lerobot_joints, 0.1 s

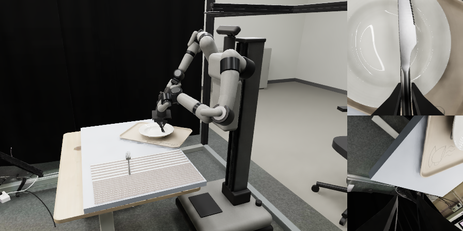R joints -60 104 -101 -122 -55 4 -7, 263 -358 110, 54 5 -84, 60 68 43, 24. L joints -23 26 -58 -125 -38 55 -81, 336 -82 88, -13 -39 -91, -97 25 3, 12. Camera 709 1176 627, -31 -89 -34, -94 33 0
{"right_j1.pos": -60.1, "right_j2.pos": 104.1, "right_j3.pos": -100.9, "right_j4.pos": -121.6, "right_j5.pos": -55.4, "right_j6.pos": 3.6, "right_j7.pos": -6.8, "right_grip.pos": 26, "left_j1.pos": -23.4, "left_j2.pos": 25.6, "left_j3.pos": -57.7, "left_j4.pos": -125.0, "left_j5.pos": -37.6, "left_j6.pos": 54.7, "left_j7.pos": -81.3, "left_grip.pos": 14}

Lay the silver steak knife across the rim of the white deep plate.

{"right_j1.pos": -60.1, "right_j2.pos": 104.1, "right_j3.pos": -100.9, "right_j4.pos": -121.6, "right_j5.pos": -55.4, "right_j6.pos": 3.6, "right_j7.pos": -6.8, "right_grip.pos": 27, "left_j1.pos": -24.9, "left_j2.pos": 18.9, "left_j3.pos": -60.7, "left_j4.pos": -118.8, "left_j5.pos": -37.6, "left_j6.pos": 55.1, "left_j7.pos": -78.5, "left_grip.pos": 0}
